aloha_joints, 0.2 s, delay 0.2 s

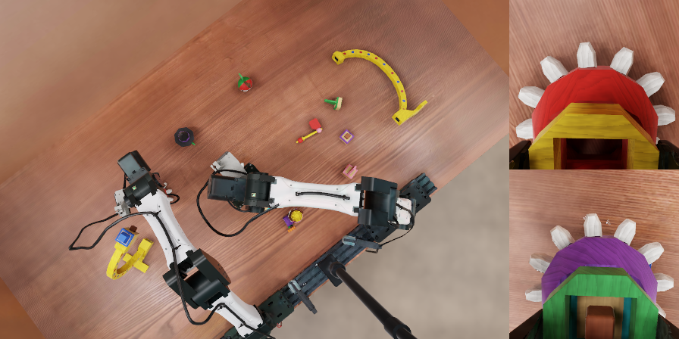R joints 45 118 98 -57 10 40, 336 52 121, 27 3 -96, 8 -100 -1, 54. L joints -2 132 106 -60 -14 -69, 461 275 60, 8 24 -97, 93 -38 -1, 56. Camera 253 65 1273, 7 -6 -100, -61 -79 0
[-0.037, 2.311, 1.852, -1.046, -0.250, -1.199, 0.62, 0.791, 2.056, 1.717, -1.002, 0.182, 0.695, 0.59]

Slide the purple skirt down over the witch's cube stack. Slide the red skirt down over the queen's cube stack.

[-0.037, 2.311, 1.852, -1.046, -0.250, -1.199, 0.17, 0.781, 2.076, 1.711, -0.991, 0.172, 0.678, 0.15]
